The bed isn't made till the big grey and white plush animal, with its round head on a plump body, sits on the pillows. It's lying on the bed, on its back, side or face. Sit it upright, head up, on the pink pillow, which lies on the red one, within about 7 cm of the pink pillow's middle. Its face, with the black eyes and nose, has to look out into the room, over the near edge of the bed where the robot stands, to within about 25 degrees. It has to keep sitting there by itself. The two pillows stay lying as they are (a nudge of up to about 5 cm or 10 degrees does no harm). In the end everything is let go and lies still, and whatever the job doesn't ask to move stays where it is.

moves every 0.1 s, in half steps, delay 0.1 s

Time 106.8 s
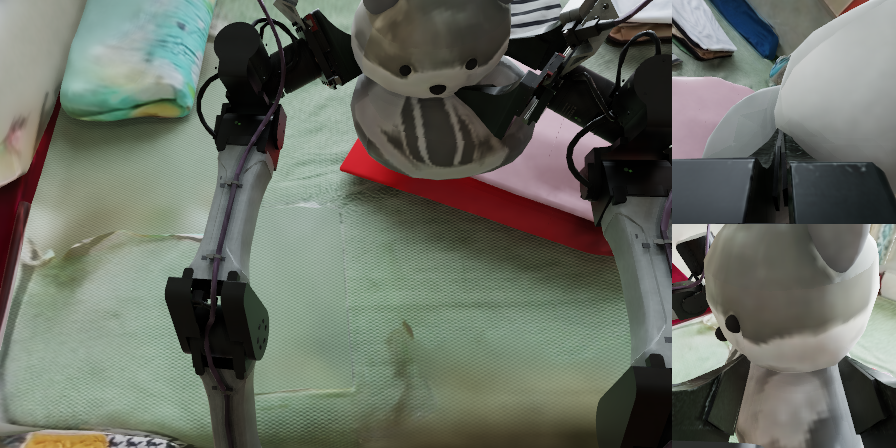C561 R530629377421485559559504581088 L500636395590487542524434429000

R545502545510486501500 L578444527557472474500
R549508545508486502500 L582454529555468475500
R545516541504488502500 L576464525547466477500
R536518538502490504500 L567468520541468481500
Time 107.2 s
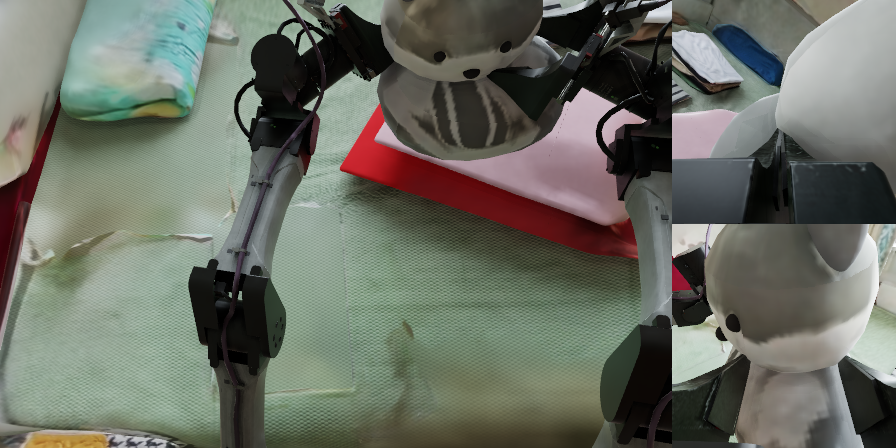C561 R540627382418482554555498583088 L510633400583474549528443422000

R520520531498492504500 L551470511535474484500
R514518527496494504500 L542470505531478488500
R510518525494496504500 L538470502527482490500
R508518526494498504500 L538470498526486492500
